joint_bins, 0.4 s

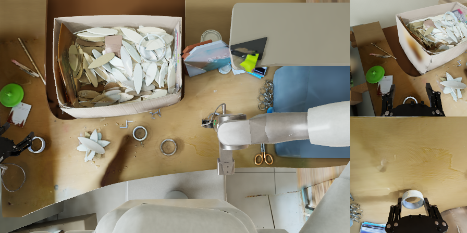R joints 90 39 -130 -121 -38 3 58, 309 -132 27, 26 1 -96, -4 100 0, 50. L joints 57 23 -56 -120 -25 22 -55, 259 445 145, 76 -29 -58, -35 -94 2, 70. Camera 152 1 988, 17 0 -98, 0 -100 0

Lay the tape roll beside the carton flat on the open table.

119 131 134 131 123 123 130 254 128 128 128 128 128 128 128 255
